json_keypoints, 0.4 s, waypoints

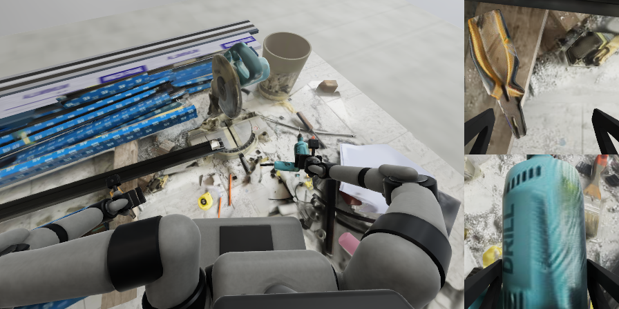R 474 -321 136, 62 -8 -78, -11 -99 1, 72. L 271 478 164, 38 19 -91, 44 -90 0, 89. Camera 57 79 946, 48 -4 -88, -2 -100 3
{"right": {"points": [400.2, -311.9, 229.7, 479.5, -275.0, 135.5, 469.1, -366.8, 136.1]}, "left": {"points": [226.1, 455.7, 272.4, 295.5, 429.4, 163.5, 247.3, 526.7, 163.5]}}

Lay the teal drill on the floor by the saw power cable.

{"right": {"points": [493.5, -303.5, 211.3, 571.5, -292.7, 117.1, 561.4, -343.6, 117.2]}, "left": {"points": [226.2, 455.8, 272.4, 296.0, 429.1, 163.7, 247.2, 527.4, 163.6]}}
